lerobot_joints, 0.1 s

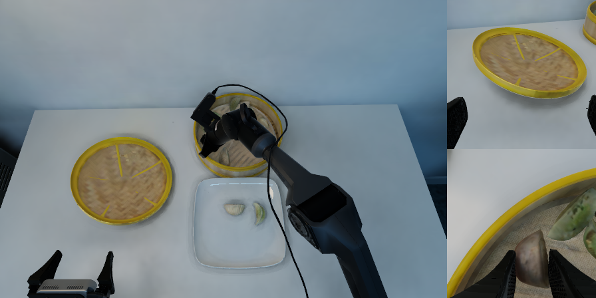R joints 30 145 -126 10 49 -31, 503 30 44, 31 34 -89, 82 -58 6, 27. L joints -1 0 2 -4 23 5, 174 288 149, 93 -3 -36, -5 -100 -6, 99. Camera 88 -1 773, 46 -1 -89, -4 -100 0
{"right_j1.pos": 29.9, "right_j2.pos": 144.6, "right_j3.pos": -125.5, "right_j4.pos": 10.2, "right_j5.pos": 49.1, "right_j6.pos": -30.9, "right_grip.pos": 27, "left_j1.pos": -1.5, "left_j2.pos": 0.2, "left_j3.pos": 2.2, "left_j4.pos": -4.1, "left_j5.pos": 22.7, "left_j6.pos": 5.0, "left_grip.pos": 100}

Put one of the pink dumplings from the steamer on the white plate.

{"right_j1.pos": 29.4, "right_j2.pos": 133.4, "right_j3.pos": -115.6, "right_j4.pos": 10.3, "right_j5.pos": 49.6, "right_j6.pos": -31.3, "right_grip.pos": 22, "left_j1.pos": -1.5, "left_j2.pos": 0.2, "left_j3.pos": 2.2, "left_j4.pos": -4.1, "left_j5.pos": 22.7, "left_j6.pos": 5.0, "left_grip.pos": 100}
